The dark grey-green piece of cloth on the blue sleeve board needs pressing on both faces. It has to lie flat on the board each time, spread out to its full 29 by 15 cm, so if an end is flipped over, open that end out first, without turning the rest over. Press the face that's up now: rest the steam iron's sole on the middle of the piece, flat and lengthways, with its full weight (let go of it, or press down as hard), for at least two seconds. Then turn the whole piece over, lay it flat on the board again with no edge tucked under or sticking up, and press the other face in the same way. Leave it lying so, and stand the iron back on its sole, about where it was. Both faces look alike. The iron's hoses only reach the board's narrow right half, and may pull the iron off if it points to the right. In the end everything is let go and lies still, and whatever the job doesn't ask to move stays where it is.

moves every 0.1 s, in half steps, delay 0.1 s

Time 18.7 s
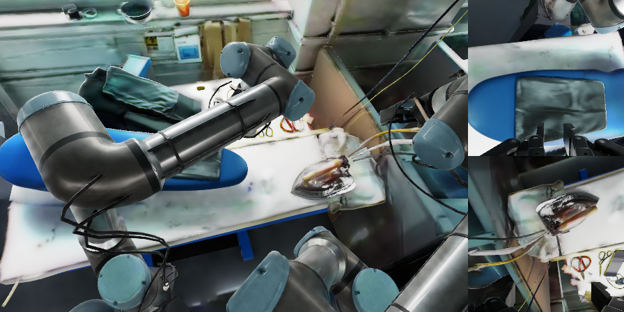C555 R609638376502588548400500506088 L487672395453587483412454509026

L317524525458480438500
L311520520464480430500
L307516516473482421500
L306510510483482417500
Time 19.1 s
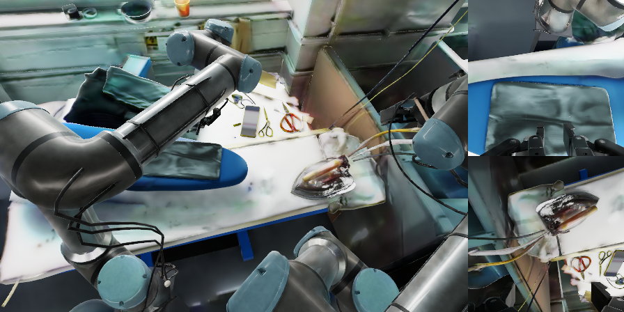C555 R609638376502588548400500506088 L464675398479591464402480507026

L306504506495484414500
L310498502507484415500
L313490497517484419500
L319486495527486422500
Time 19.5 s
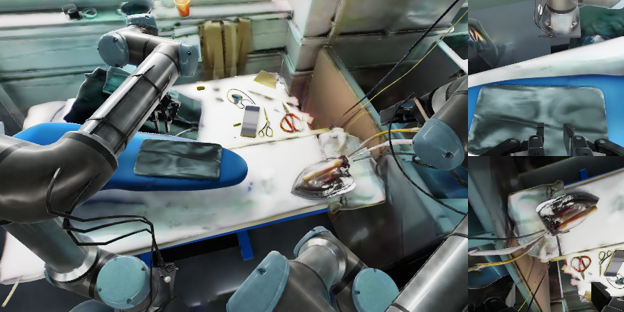C555 R609638376502588548400500506088 L441675399514591462401515500026

L327480491536486430500
L337478486542486437500
L349476483545486447500
L365476482543488457500
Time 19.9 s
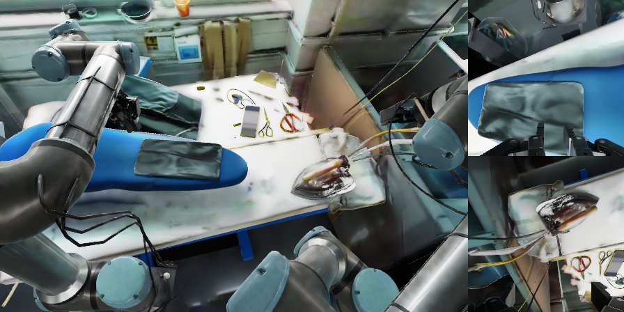C555 R609638376502588548400500506088 L421673398542588477410543499026

L385478481540490465500
L407480484534492474500
L433486486525494482500
L457492491517496489500
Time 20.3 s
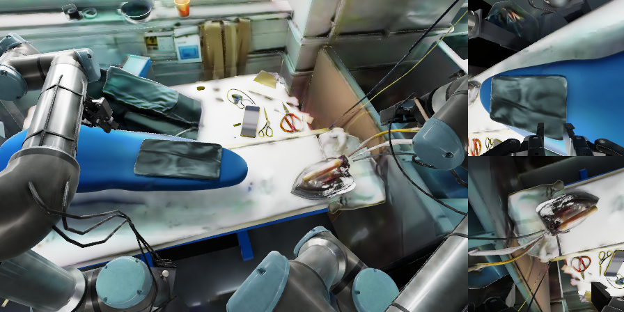C555 R609638376502588548400500506088 L407670397555583493417555503026

L476496493510498493500
L488500495
L494502496
L498502498
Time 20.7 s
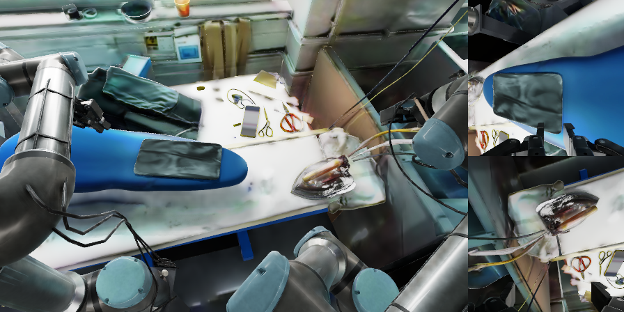C555 R609638376502588548400500506088 L404669396557582497418557505026

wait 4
R500502502
R500512506498504504500
R503526510495510508500
R503544518491518515500
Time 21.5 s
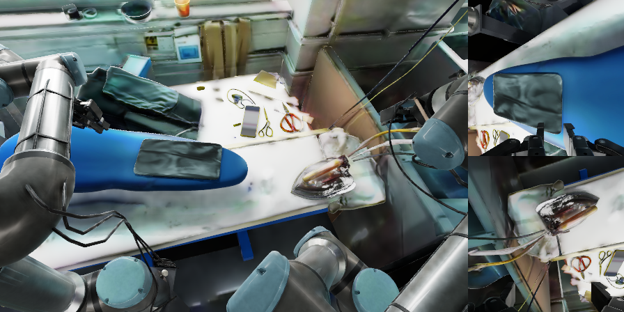C555 R609638376502588548400499506088 L404669396557582497418558505026

R502562526487526519500
R500580532481532523500
R496596538478540525500
R492612541476546528500
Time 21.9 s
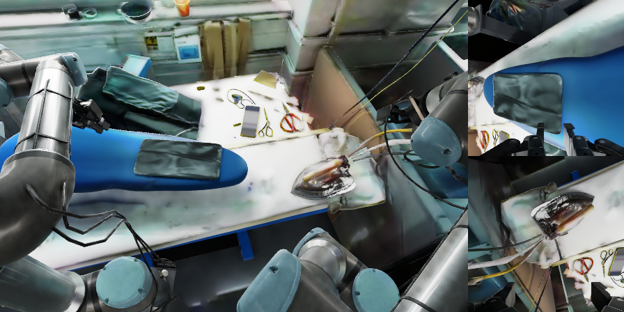C555 R609644379500590543402493516088 L404669396558582497418558505026

R487626543472550528500
R481638543470554528500
R473646542468558526500
R466654540465560522500
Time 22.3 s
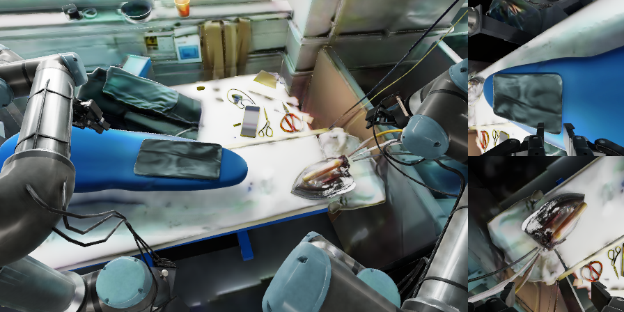C555 R607661385497595532410484539088 L404669396557582497418558505026

R458658535465562518500
R454658529465562514500
R449656523467560510500
R447650517468558506500
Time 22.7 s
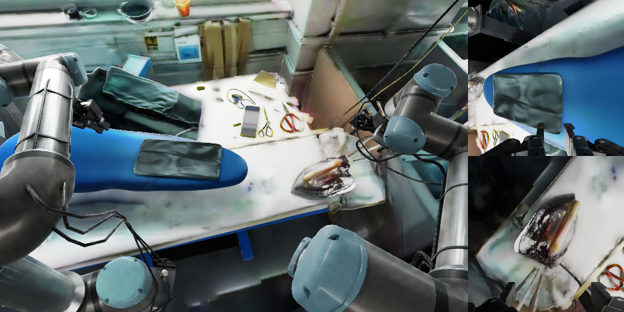C555 R603679389496598519424485563088 L404669396557582497418558505026

R447642511470554502500
R448630505472550500500
R452616501476546497500
R458598497480538495500
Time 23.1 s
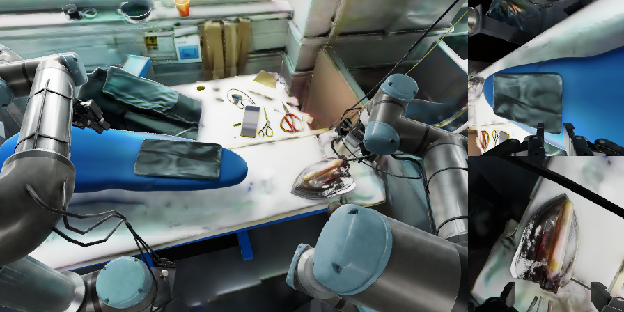C555 R596696390497600507440493580088 L404669396557582497418558505026

R466580496484532495500
R476558495488522497500
R484538497492514496500
R492522496496508498500
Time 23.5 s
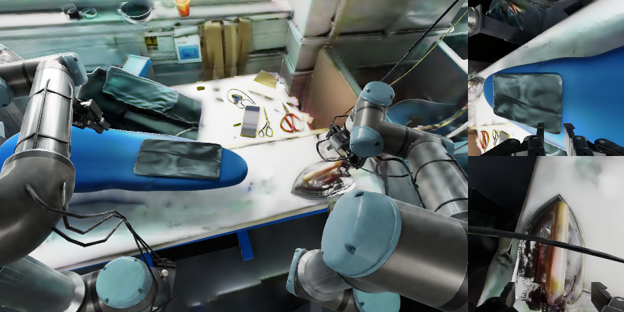C555 R593705390500600501451499587088 L404669396557582497418558505026

R496512498
R498506498
hold
hold
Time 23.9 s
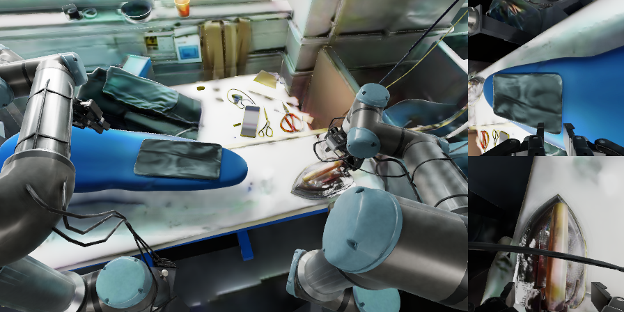C555 R592706390500600500452500588088 L404669396557582497418558505026

hold
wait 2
R492510500500504500467
R486520501500508500467
R480528501500510500467
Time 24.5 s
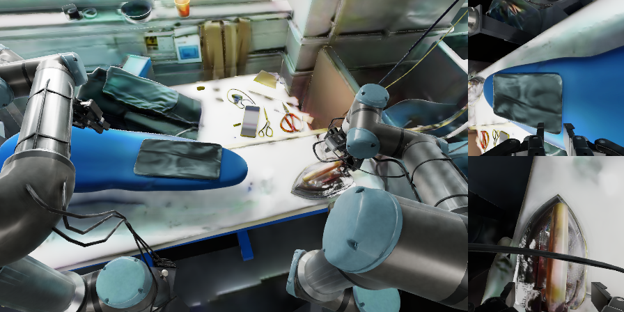C555 R592707390500600500453500588088 L404669396557582497418558505026

R480528499500510500490
R484530499500508500478
R490532501500506500493
R494532500
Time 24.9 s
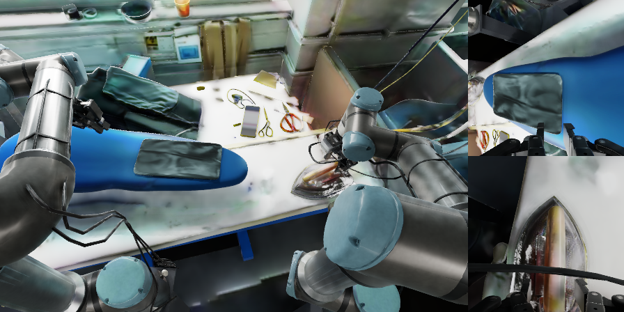C555 R589711390500600500456500590054 L404669396557582497418558505026

R498532500
R498532500
R500528500
R500526500
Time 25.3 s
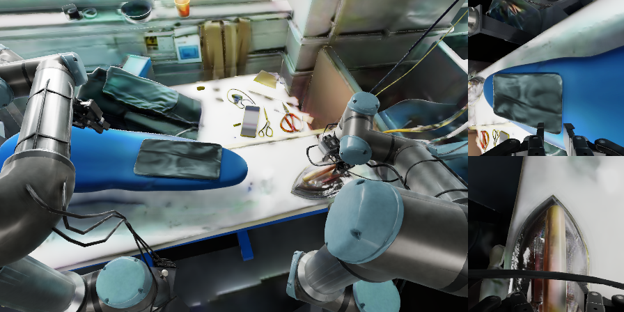C555 R589714390500600500457500590054 L404669396557582497418558505026

R500524500
R500522500
R500520500
R500518500
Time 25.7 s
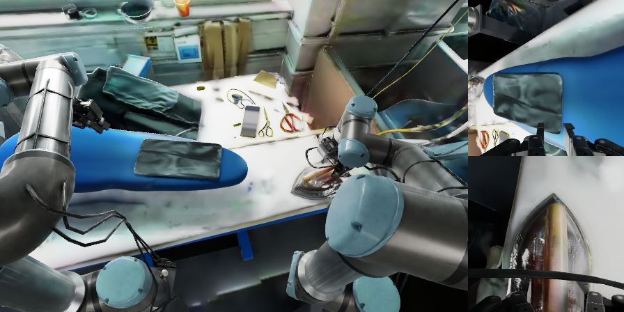C555 R589717390500600500457500590054 L404669396557582497418558505026

R500516500
R500514500
R500512500
R500510500
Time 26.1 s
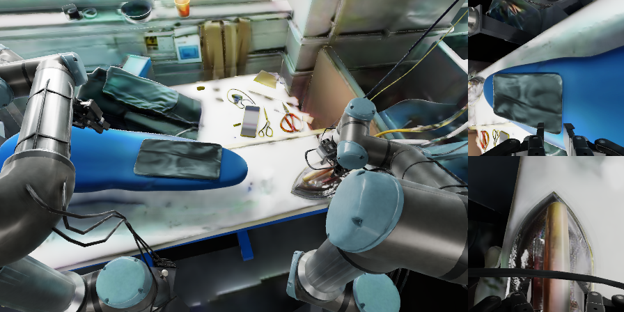C555 R589719390500600500457500590054 L404669396557582497418558505026

R500510500
R500508500
R500508500
R500508502
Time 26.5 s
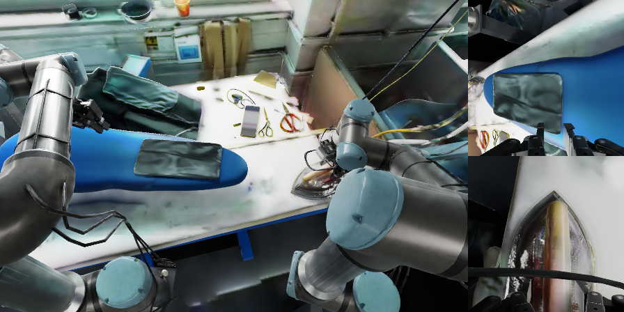C555 R589720390500600500457500590054 L404669396557582497418558505026

R500508502
R500508502
R500508500
R500508500
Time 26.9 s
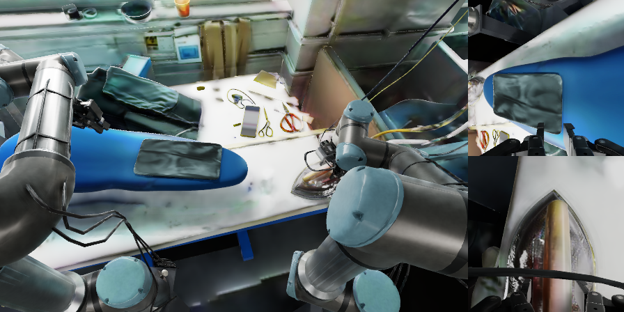C555 R589721390500600500457500590054 L404669396557582497418558505026

R500508500
R500508500
R500506500
R500504500
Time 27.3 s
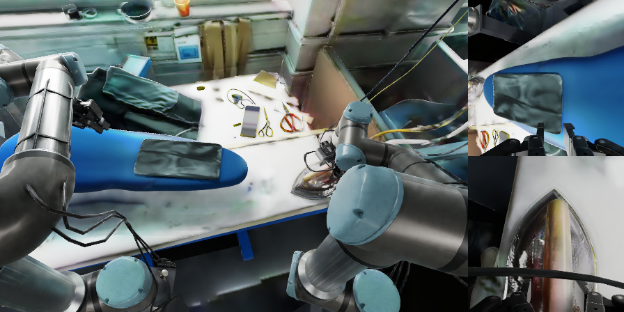C555 R589722390500600500457500590054 L404669396557582497418558505026

hold
hold
hold
hold
R500500500500500500460
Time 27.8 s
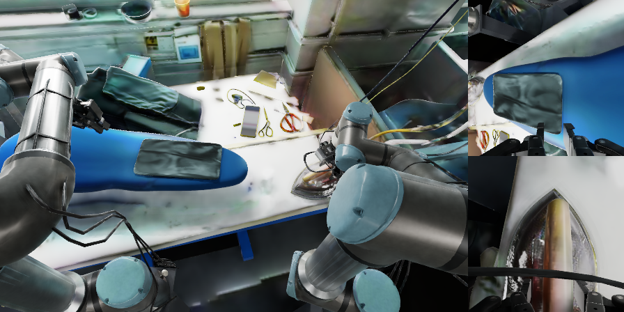C555 R589723390500600500457500590054 L404669396557582497418558505026

R500500500500500500460
R500500500500500500460
hold
R500500500500500500460
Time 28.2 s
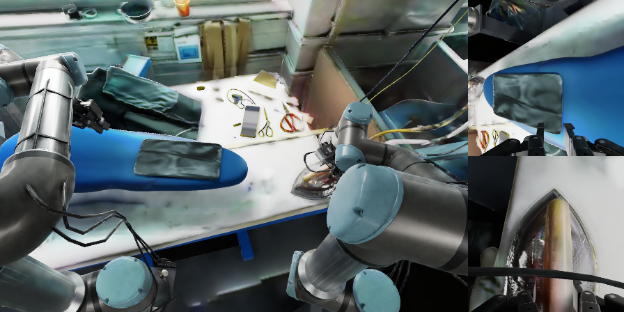C555 R589723390500600500457500590030 L404669396557582497418558505026

R500500500498500500471
R500500500498500500470
R500500500498500500470
hold
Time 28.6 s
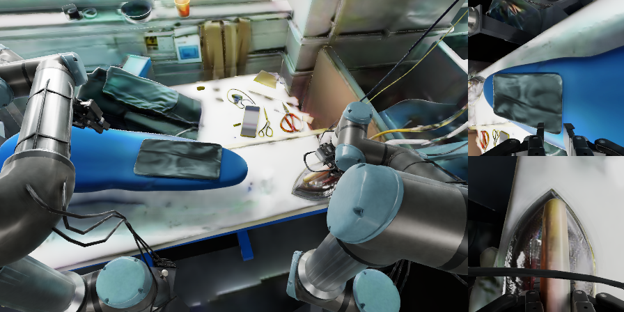C555 R589723390500600500457500590030 L404669396557582497418558505026

hold
hold
hold
hold
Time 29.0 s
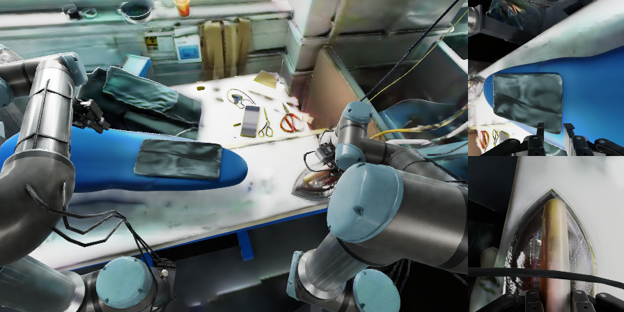C555 R589723390500600499457501590030 L404669396557582497418558505026

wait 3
R502472500
R502446500
R496420500
R492400504
R476384505502504500490
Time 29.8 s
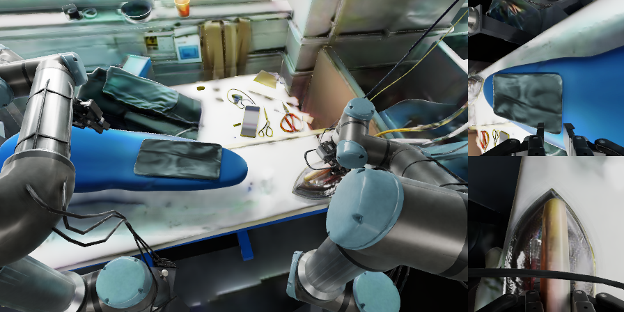C555 R589717389500600498457501590030 L404669396557582497418558505026

R462374506502508500490
R450366505502512500490
R440362506502516500490
R434360506502516500490
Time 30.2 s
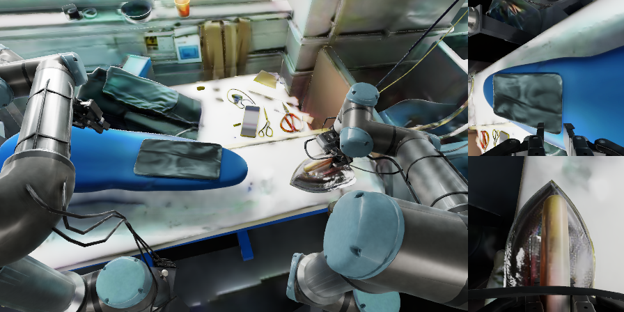C555 R584703390500600498461501592030 L404669396557582497418558505026

R430360506502518500490
R430360506502518500490
R428360504502518500490
R446392503502514500490
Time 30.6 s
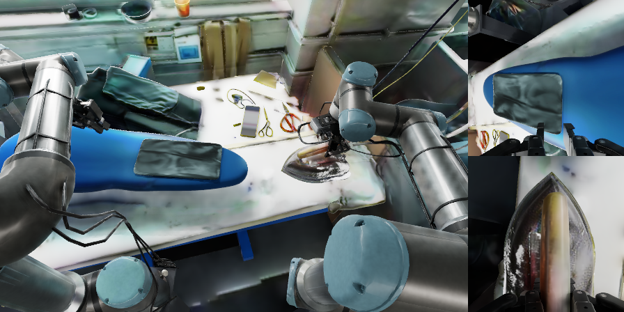C555 R576687390500600498468502595030 L404669396557582497418558505026

R462424502502508502490
R478454501
R488474503
R492484502
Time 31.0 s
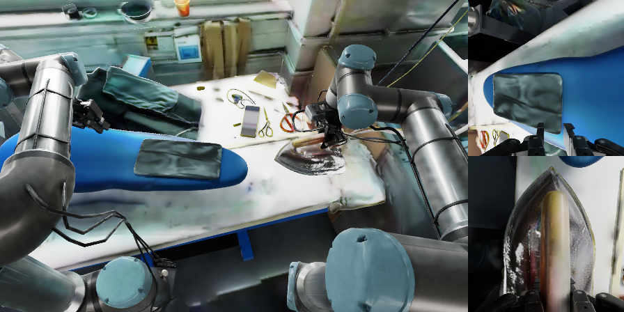C555 R572678390500600499471501596030 L404669396557582497418558505026

R496490502
R496492502
R498496502
hold
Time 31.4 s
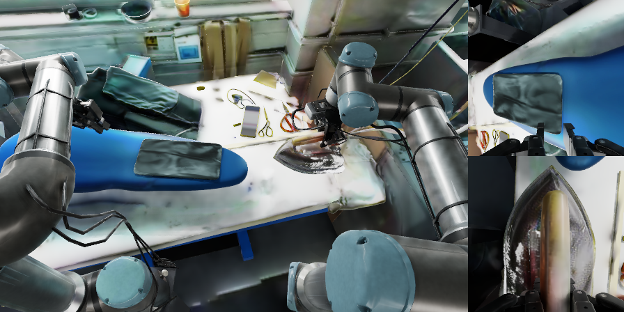C555 R571677391499600499471501596030 L404669396557582497418558505026

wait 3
R496500502
R479498511500504498490
R451492525500506498490
R418488543500510498490
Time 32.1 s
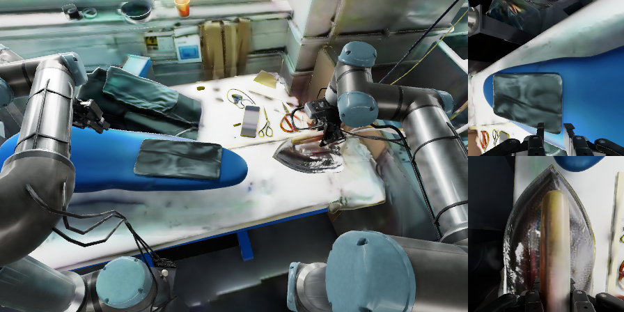C555 R570676392500600500472500596030 L404669396557582497418558505026

R381484557500514500490
R342482566500518500490
R304482568500522500490
R268484564500524500490
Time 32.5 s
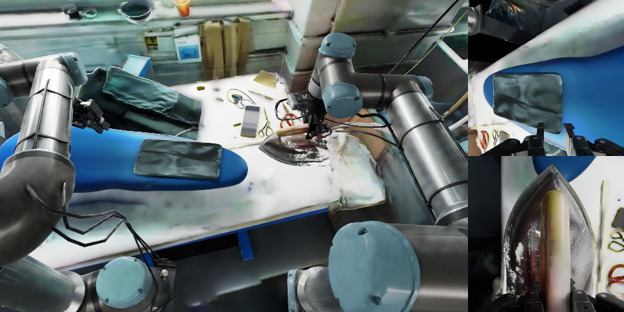C555 R555674399500600500477500597030 L404669396557582497418558505026

R235488554500526500490
R288494535498520500490
R271500520498520500490
R256506503498522500490
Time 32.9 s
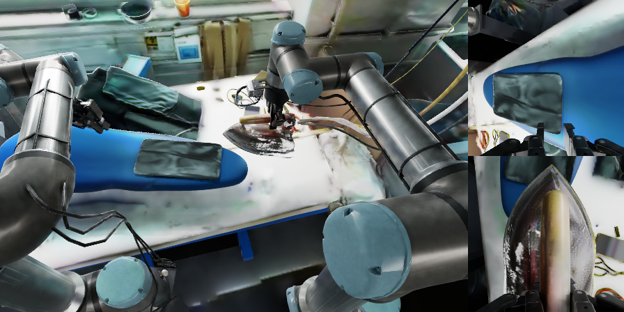C555 R527673405500600500487500599030 L404669396557582497418558505026

R229510487498524500490
R281510483500518500490
R274516468500518500490
R277520454500518500490
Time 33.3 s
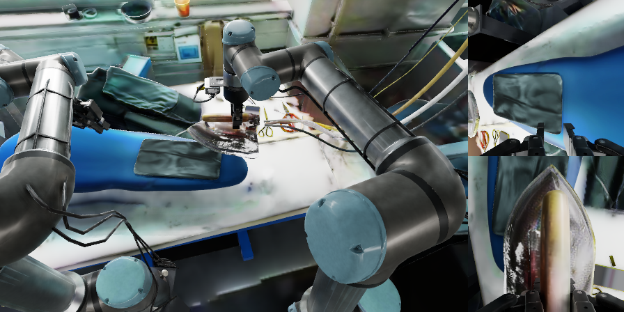C555 R498673404500600500496500600030 L404669396557582497418558505026

R274522440500518500490
R285524431498518500490
R316522433498516498490
R360520444498512498490
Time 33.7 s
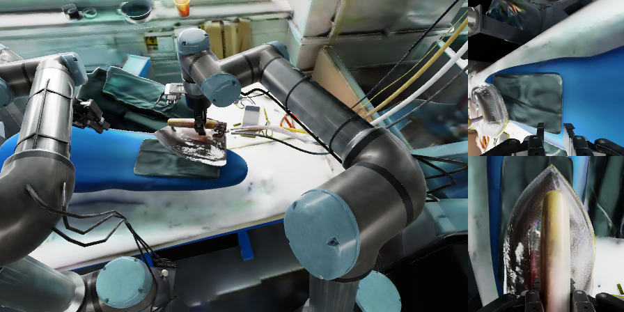C555 R472676398500600500503500600030 L404669396557582497418558505026

R409514461498508498490
R447510477
R473506488
R488504493
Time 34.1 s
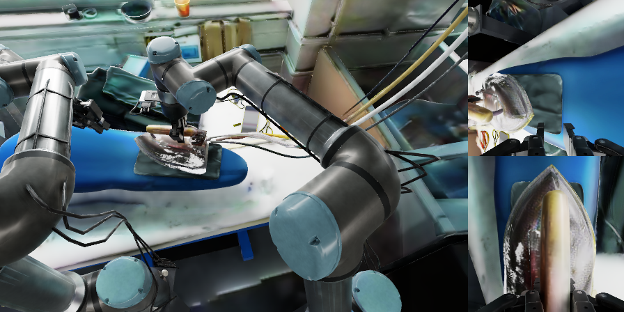C555 R461677393500600500506500600030 L404669396557582497418558505026

R496504496
R498504498
hold
hold
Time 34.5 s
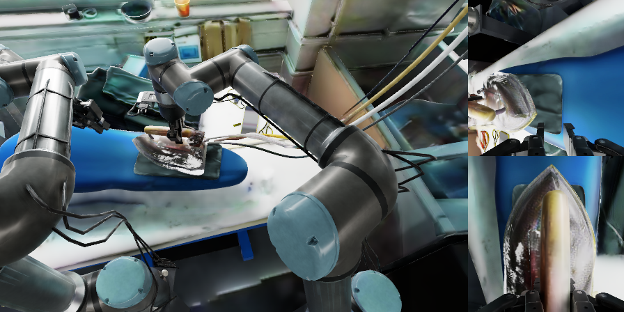C555 R461677393500600500506500600030 L404669396557582497418558505026

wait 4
R502508500
R502518500
R500526500
R500530500
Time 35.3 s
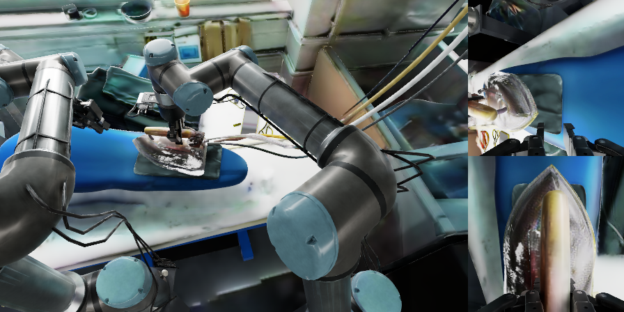C555 R461679393501600499506501600030 L404669396557582497418558505026

R500530500
R500530500
R500528500
R502526500
